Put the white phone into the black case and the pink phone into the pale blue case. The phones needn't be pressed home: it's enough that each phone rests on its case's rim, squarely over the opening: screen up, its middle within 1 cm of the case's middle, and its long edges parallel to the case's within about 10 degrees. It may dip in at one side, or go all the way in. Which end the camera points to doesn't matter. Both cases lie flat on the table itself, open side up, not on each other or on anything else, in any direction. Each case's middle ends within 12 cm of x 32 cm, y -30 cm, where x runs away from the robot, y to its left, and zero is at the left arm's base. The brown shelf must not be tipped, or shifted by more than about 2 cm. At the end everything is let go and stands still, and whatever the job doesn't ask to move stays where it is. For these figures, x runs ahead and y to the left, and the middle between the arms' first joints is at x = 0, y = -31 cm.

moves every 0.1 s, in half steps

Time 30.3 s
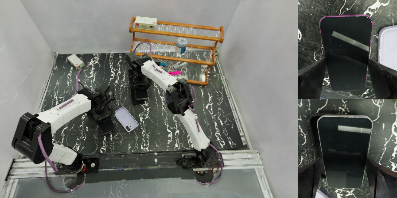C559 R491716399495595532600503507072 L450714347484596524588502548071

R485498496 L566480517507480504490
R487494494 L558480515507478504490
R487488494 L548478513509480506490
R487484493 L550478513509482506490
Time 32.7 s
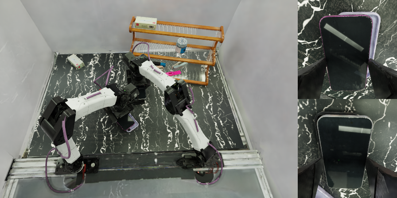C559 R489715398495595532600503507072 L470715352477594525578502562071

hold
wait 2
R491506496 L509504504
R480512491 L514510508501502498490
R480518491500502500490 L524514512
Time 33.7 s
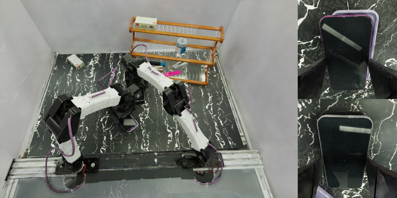C559 R486718397495595532600502507072 L472718352476594524579504561071

R494526500 L514522510
R497526495 L512522509
R500524494 L509524506
R500520494 L505524503
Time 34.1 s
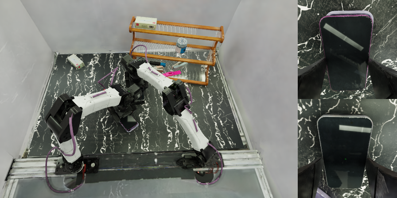C559 R486719397495595532600503507072 L474718353478594525579502561071

R497516495 L504522499
R498516493 L501522498
R500516494 L499520496
R500514494 L499520496
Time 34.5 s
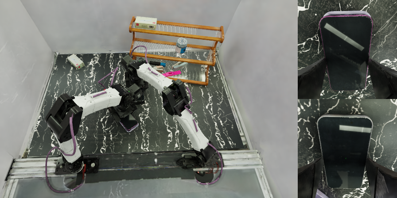C559 R486721397496595532600502506072 L474719354479594526579501561071

R499506496 L499520496
R496498499502500501520 L497520495
R496496499502500501520 L498516493
R500496500502500501519 L497508495
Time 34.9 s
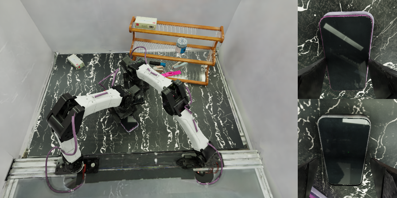C559 R485721397496595532600503506088 L474721354478594525579502561071

R502496499
R504496499
R502492499
R502488501
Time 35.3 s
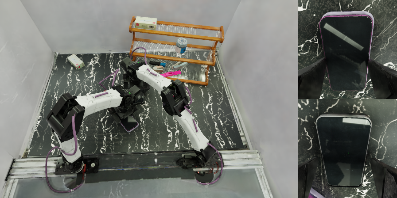C559 R486722396496595532600502506090 L474721354478594525579502561071

R500488500 L501498498498502499520
R499488502 L501498498498502499520
R499486502 L501498498498502499520
R499486502
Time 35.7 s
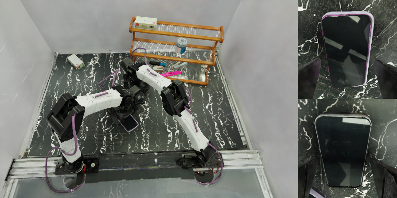C559 R486723396496595532600502506090 L474721354478594525579502561090

R499488502
R499490502
R499496502
R500486500
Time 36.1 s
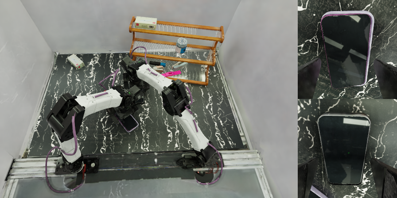C559 R486721396495594533600503506090 L474721353478594525579502561090

R500472500
R507444498 L499484502
R512418495 L501472502
R517434492 L501470502
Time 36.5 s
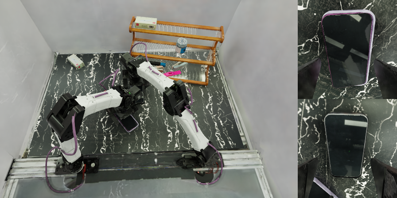C559 R485714397494594534600504506090 L474721353478595524580503560090

R546438473495500495500 L503438505
R574442455493498494500 L504410507
R592442448493498494500 L504402507
R594442457 L499406502
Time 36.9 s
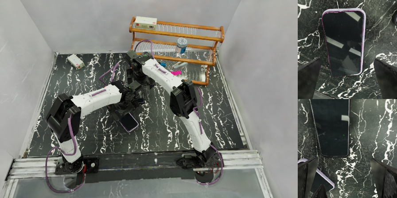C559 R495703390497595532600502505090 L476712354479595525580502560090

R573454476 L493426494
R559476480 L490442491
R546492481 L493450496
R538500483496494499500 L494454498
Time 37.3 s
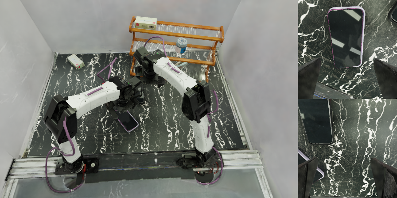C559 R505695386497594534600502504090 L475706354478595524580503560090

R531498485496494501500 L498458499
R523496490497496503500 L498462499
R519498492497496503500 L499464502
R514502493495496503500 L499464502
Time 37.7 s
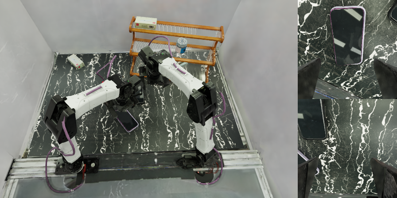C559 R510693384497594535600502504090 L475703353478595523580504560090

R512506493496494501500 L501464504
R512508493494494500500 L499466502
R513508491494494500500 L499466502
R512506493493496502500 L499468502
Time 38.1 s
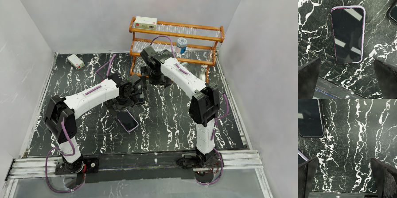C559 R512692383497594535600502505090 L474702353477595523580504560090

R510508494493496502500 L501470504
R505510495493496502500 L501472504505498497500
R501514496494496500500 L501476504505498497500
R499516496494494500500 L501476504
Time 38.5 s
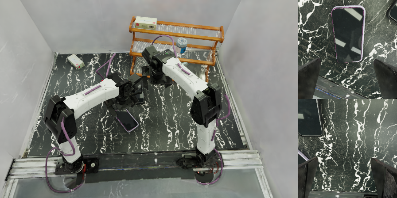C559 R513691383496594535600502504090 L474701353477595523580504560090

R499516498494494500500 L501478504505498497500
R499516498494494500500 L501480504505498497500
R498512499496496501500 L499486502
R498512499 L498492501
